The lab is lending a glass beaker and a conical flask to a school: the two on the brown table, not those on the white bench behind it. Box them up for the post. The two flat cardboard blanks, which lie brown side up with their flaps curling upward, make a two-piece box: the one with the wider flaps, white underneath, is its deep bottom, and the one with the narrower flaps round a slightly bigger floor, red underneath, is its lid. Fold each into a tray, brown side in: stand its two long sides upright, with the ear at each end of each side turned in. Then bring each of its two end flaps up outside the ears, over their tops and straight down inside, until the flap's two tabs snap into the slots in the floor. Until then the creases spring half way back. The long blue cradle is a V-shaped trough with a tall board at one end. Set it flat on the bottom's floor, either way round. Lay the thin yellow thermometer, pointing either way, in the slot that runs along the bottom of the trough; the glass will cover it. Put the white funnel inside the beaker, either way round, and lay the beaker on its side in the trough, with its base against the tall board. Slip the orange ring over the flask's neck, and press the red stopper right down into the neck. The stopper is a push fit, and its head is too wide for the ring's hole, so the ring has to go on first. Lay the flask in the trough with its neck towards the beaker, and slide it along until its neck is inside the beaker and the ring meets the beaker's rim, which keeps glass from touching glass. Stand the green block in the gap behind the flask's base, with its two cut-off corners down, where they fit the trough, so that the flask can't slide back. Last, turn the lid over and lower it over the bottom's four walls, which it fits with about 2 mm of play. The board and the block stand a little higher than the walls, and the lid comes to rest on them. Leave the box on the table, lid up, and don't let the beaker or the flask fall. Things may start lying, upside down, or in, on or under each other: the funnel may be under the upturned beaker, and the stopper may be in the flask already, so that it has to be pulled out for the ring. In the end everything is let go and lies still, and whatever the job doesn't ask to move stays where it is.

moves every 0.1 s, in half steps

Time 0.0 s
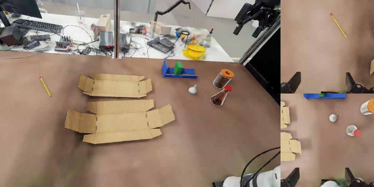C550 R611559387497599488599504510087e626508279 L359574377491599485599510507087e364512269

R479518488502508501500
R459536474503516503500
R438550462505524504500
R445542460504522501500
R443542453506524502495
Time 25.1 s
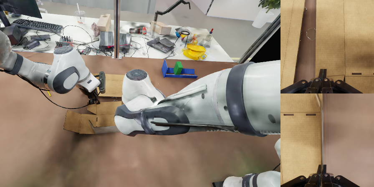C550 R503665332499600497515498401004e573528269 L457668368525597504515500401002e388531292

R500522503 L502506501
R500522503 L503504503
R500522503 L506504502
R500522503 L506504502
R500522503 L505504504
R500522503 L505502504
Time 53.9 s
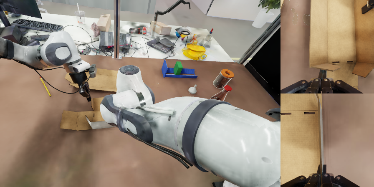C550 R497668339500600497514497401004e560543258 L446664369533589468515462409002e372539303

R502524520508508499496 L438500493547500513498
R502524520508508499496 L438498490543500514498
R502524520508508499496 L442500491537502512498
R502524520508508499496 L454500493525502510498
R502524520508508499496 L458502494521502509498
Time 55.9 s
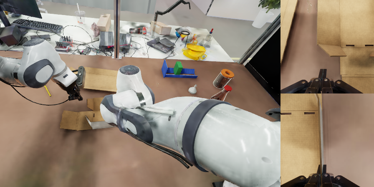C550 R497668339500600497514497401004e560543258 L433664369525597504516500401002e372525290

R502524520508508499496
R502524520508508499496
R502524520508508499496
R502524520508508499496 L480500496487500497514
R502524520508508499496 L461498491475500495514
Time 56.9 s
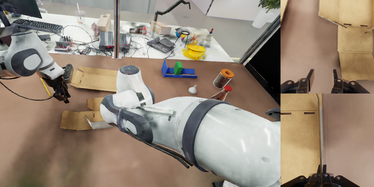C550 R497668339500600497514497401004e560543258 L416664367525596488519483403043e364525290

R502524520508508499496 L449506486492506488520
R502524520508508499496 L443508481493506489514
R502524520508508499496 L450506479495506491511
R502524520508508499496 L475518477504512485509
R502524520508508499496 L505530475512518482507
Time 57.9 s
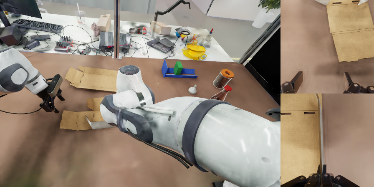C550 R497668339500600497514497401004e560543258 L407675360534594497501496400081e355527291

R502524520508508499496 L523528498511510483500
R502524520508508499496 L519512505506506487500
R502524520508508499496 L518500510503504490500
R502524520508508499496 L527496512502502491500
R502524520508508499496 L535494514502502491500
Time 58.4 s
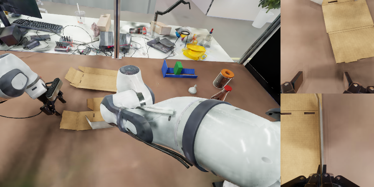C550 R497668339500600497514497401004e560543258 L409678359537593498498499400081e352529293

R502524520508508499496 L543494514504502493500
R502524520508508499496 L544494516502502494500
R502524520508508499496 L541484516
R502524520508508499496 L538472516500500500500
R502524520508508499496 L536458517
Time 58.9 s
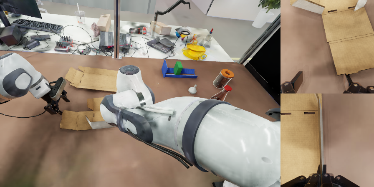C550 R497668339500600497514497401004e560543258 L414676360538592499497501400081e354529293

R502524520508508499496 L531448516499496504500
R502524520508508499496 L528442510498498506500
R502524520508508499496 L526438506496498507500
R502524520508508499496 L527438505496498507500
R502524520508508499496 L527438505495498509500
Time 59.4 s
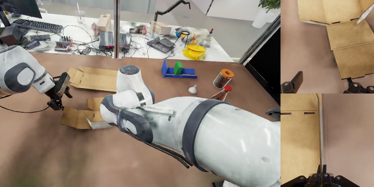C550 R497668339500600497514497401004e560543258 L419668362535594501498502400081e359524289

R502524520508508499496 L530440504495500509500
R502524520508508499496 L532444506495500512500
R502524520508508499496 L533446507495500512500
R502524520508508499496 L532448508495500512500
R502524520508508499496 L532448508495500512500
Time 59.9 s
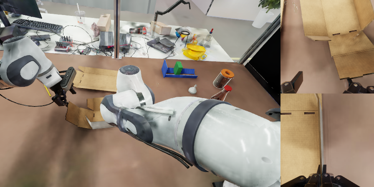C550 R497668339500600497514497401004e560543258 L426659363530595501498502400081e365520284

R502524520508508499496 L531448510497500513500
R502524520508508499496 L521462507497500510500
R502524520508508499496 L509474505496500507500
R502524520508508499496 L500486503496500505500
R502524520508508499496 L495494503495500503500
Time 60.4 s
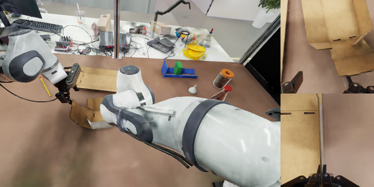C550 R497668339500600497514497401004e560543258 L430654363527596501498502400081e368518281

R502524520508508499496 L495496503495500503500
R502524520508508499496 L495496503
R502524520508508499496 L499494504
R502524520508508499496 L502496504
R502524520508508499496
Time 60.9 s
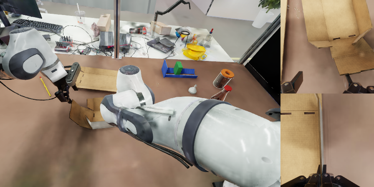C550 R497668339500600497514497401004e560543258 L429653364525597499498500400081e368518281

R502524520508508499496
R502524520508508499496
R502524520508508499496
R502524520508508499496
R502524520508508499496 L506524502500506497500
R502524520508508499496 L512544505501512493500
R502524520508508499496 L518564507502518491500
R502524520508508499496 L521576512502522488500
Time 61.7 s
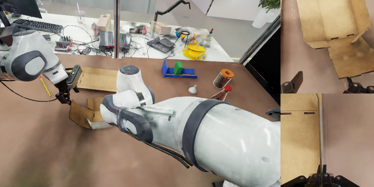C550 R497668339500600497514497401004e560543258 L430657363526597497493499400081e368520284

R502524520508508499496 L524582518504522485500
R502524520508508499496 L526582522504522485500
R502524520508508499496 L528582526506522484500
R502524520508508499496 L528580526506524484500
R502524520508508499496 L540558528502524488500
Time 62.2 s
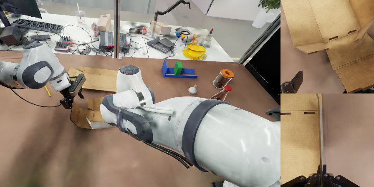C550 R497668339500600497514497401004e560543258 L433670363530595493481499402081e366529295

R502524520508508499496 L550538528499524494500
R502524520508508499496 L560518528496524499505
R502524520508508499496 L566506524493526505505
R502524520508508499496 L570500522492526506505
R502524520508508499496 L573500522492524506500
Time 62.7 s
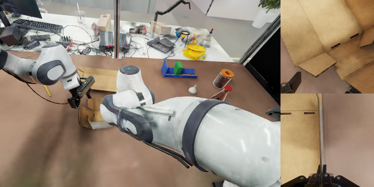C550 R497668339500600497514497401004e560543258 L442673366526595485466494406087e369536301

R502524520508508499496 L556502520493516502500
R502524520508508499496 L540506518496508499500
R502524520508508499496 L524504502499504494500
R502524520508508499496 L517500486503504490500
R502524520508508499496 L517492473507506488495
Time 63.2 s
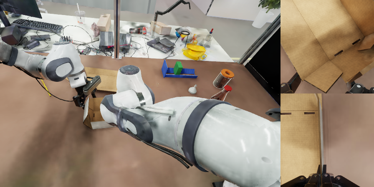C550 R497668339500600497514497401004e560543258 L447672366524595482461492408086e372538302

R502524520508508499496 L520484460510508485495
R502524520508508499496 L515484460507508488500
R502524520508508499496 L512478448509504492494
R502524520508508499496 L512474442514502496494
R502524520508508499496 L512468435518498500491
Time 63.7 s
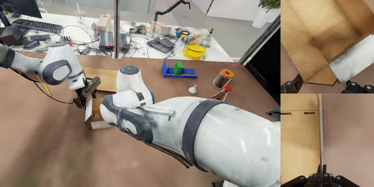C550 R497668339500600497514497401004e560543258 L449670364527595487460499408075e371535300

R502524520508508499496 L512466426520496501495
R502524520508508499496 L507472435514496501500
R502524520508508499496 L503480446509498502500
R502524520508508499496 L501486462
R502524520508508499496 L499490473
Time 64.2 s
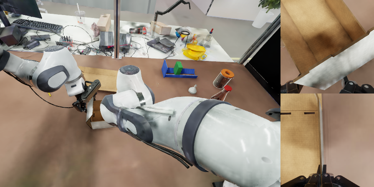C550 R497668339500600497514497401004e560543258 L450667358526596493461504408071e373529295

R502524520508508499496 L499494479
R502524520508508499496 L499496479
R502524520508508499496 L499496479
R502524520508508499496 L498496483
R502524520508508499496 L499496489
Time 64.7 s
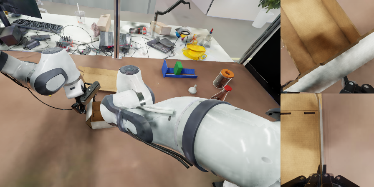C550 R497668339500600497514497401004e560543258 L450667356526597495461505408071e373528293

R502524520508508499496 L500496497
R502524520508508499496
R502524520508508499496
R502524520508508499496
R502524520508508499496
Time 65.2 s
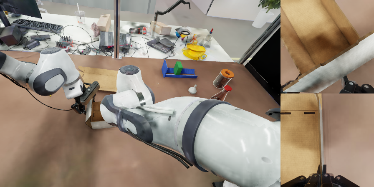C550 R497668339500600496514497401004e560543258 L450666355526596495462505408071e373527292

R502524520508508499496
R502524520508508499496
R502524520508508499496 L504494498495488506494
R502524520508508499496 L507488495490474512494
R502524520508508499496 L509482492486460520491
R502524520508508499496 L512476489484454523495
R502524520508508499496 L512476489479454522500
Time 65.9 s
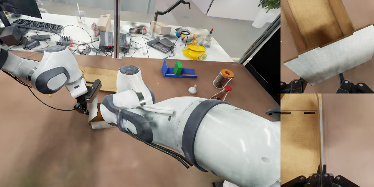C550 R497668339500600496514497401004e560543258 L451664354521598493479497402060e376526290

R502524520508508499496 L509476489475454518500
R502524520508508499496 L509482492470454514506
R502524520508508499496 L509486495467456512506
R502524520508508499496 L516490500467456512508
R502524520508508499496 L519492505467456514500
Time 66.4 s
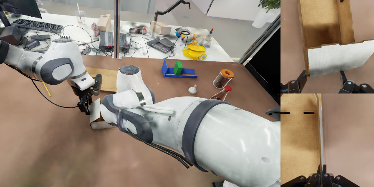C550 R497668339500600496514496401004e560543258 L451660351517597481507479402068e379525289

R502524520508508499496 L522502511474452515500
R502524520508508499496 L524510515482450516500
R502524520508508499496 L526516516489448519500
R502524520508508499496 L526518519493446521500
R502524520508508499496 L525520520498446519500
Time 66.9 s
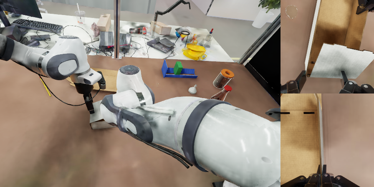C550 R497668339500600496514496401004e560543258 L453658351514596477539473412070e382526289

R502524520508508499496 L523520522503446515500
R502524520508508499496 L521522525507446514494
R502524520508508499496 L518522528513446513494
R502524520508508499496 L518522525513446513493
R502524520508506499496 L517520520515446513500
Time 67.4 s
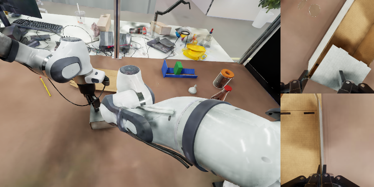C550 R497668339500600496514496401004e560543258 L455660354513598484569479430062e385526288

R502524520508506499496 L514516514512462510500
R502524520508506499496 L513514506509478508500
R502524520508506499496 L504516511509480508508
R502524520508506499496 L496520517511478509509
R502524520508506499496 L493520518511468509505
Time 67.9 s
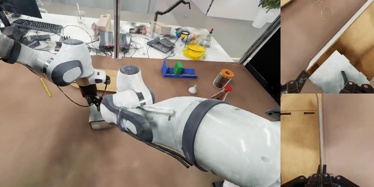C550 R497668339500600496514496401004e560543258 L456661356512599490581484443070e388526287

R502524520508506499496 L490516518508460509500
R502524520508506499496 L487514515506454508500
R502524520508506499496 L486510514508452506500
R502524520508506499496 L487510513508450506500
R502524520508506499496 L488508508507450504500
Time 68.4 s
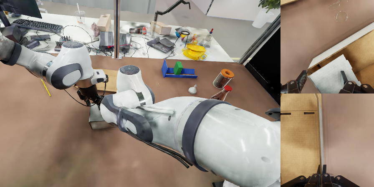C550 R497668339500600496514496401004e560543258 L455662356511599494594488468069e389525285

R502524520508506499496 L491508505506448502494
R502524520508506499496 L493508502504448501494
R502524520508506499496 L494506501504448501493
R502524520508506499496 L493506499504448501500
R502524520508506499496 L500508500505450507484
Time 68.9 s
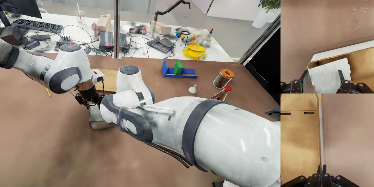C550 R497668339500600496514496401004e560543258 L456662354512599497599488499058e391524283

R502524520508506499496 L504510501504450514486
R502524520508506499496 L497516503504466517475
R502524520508506499496 L492520504503480521484
R502524520508506499496 L489520507502492517486
R502524520508506499496 L491522508501496514486
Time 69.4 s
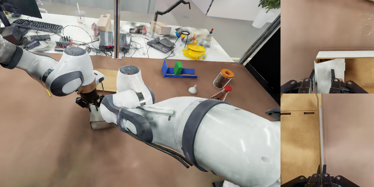C550 R497668339500600496514496401004e560543258 L455663353505600499598495517030e394524280

R502524520508506499496 L492526509503500513492
R502524520508506499496 L492528509501500511490
R502524520508506499496 L494532511502502510495
R502524520508506499496 L492534509501500508493
R502524520508506499496 L494538511502500507500
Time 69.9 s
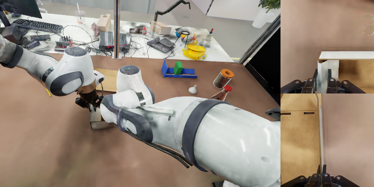C550 R497668339500600496514496401004e560543258 L453663353503600499599497517018e394524280

R502524520508506499496 L494538511502500507500
R502524520508506499496 L497536510502502507500
R502524520508506499496 L500534510503502505500
R502524520508506499496 L501532511503502505500
R502524520508506499496 L501530511503502505500
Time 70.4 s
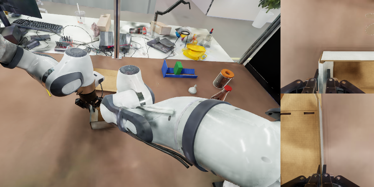C550 R497668339500600496514496401004e560543258 L452664352502600498599498517016e394524281

R502524520508506499496 L501528514503502505500
R502524520508506499496 L501526514
R502524520508506499496 L502518517
R502524520508506499496 L502508517
R502524520508506499496 L500496516
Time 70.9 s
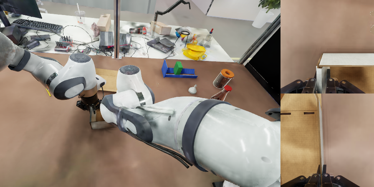C550 R497668339500600496514496401004e560543258 L452669353499600499599501516016e397526282

R502524520508506499496 L501490511
R502524520508506499496 L502488510
R502524520508506499496 L503488505
R502524520508506499496 L503490503
R503524518508506499496 L503490500
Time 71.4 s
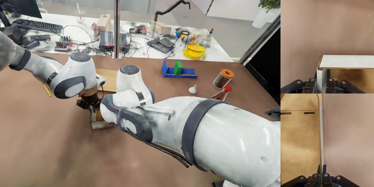C550 R497668340499600496514496401004e560543258 L452669354499600500599501516016e397527283

R503524518508506499496 L503492500
R503524518507506498496 L501492498
R503524518507506498496 L501492498
R503524518507506498496 L501492498
R502524517507506498496 L503492497
R502524517507506498496 L501492496
R502524517507506498496 L501494496
R503524515507506498496 L501494496
R503524515507506498496 L499498494
R503524515507506498496 L501498493
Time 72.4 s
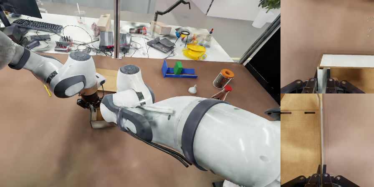C550 R497668340499600496514497401004e560544258 L452668355500600500599500516016e396526283

R503524515507506498496 L501500493498500499484
R503524515507506498496 L501500493498500499484
R503524515507506498496 L501500493498500499486
R503524515507506498496 L504500493498500499489
R503524515507506498496 L504500493498500499489
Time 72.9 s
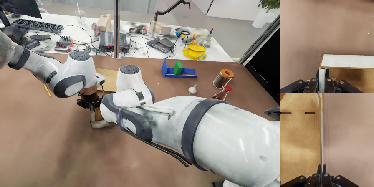C550 R497668340499600496514497401004e560544258 L452668355500600500599500517011e396526283

R503524515507506498496 L504500493498500499489
R503524515507506498496 L504500493
R503524515507506498496 L504500493
R503524515507506498496 L504500493
R503524515507506498496 L504500493
R503524515507506498496 L504500493
R503524515507506498496 L504500493
R503524515507506498496 L504500493
R503524515507506498496 L504500493
R503524515507506498496 L504500493
R503524515507506498496 L504500493
R503524515507506498496 L504500493
R503524515507506498496 L504500493
R503524515507506498496 L502500491
R503524515507506498496 L499500492
R503524515507506498496 L499500492500500500514
R503524515507506498496 L496500492500500500505
R503524515507506498496 L496500492500500500505
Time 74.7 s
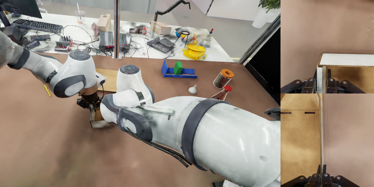C550 R497668340499600496514496401004e560544258 L453667354500600500599500516017e396526282

R503524515507506498496 L492504494
R503524515507506498496 L493506496
R503524515507506498496 L494508498
R503524515507506498496 L493508499
R503524515507506498496 L493508499
R503524515507506498496 L494508501
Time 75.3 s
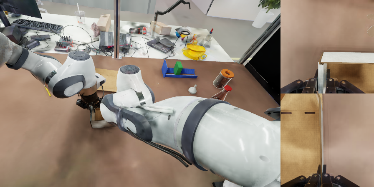C550 R497668340499600496514496401004e560544258 L452667353500600500599500516015e396526282

R503524515507506498496 L493506502
R503524515507506498496 L495504503
R503524515507506498496 L496504505
R503524515507506498496 L498502506
R503524515507506498496 L499502504
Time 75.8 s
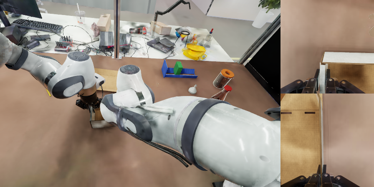C550 R497668340499600496514496401004e560544258 L452667353500600500599500517015e396526282

R503524515507506498496
R503524515507506498496
R503524515507506498496
R503524515507506498496 L502502501500500500484
R503524515507506498496 L502502501500500500484
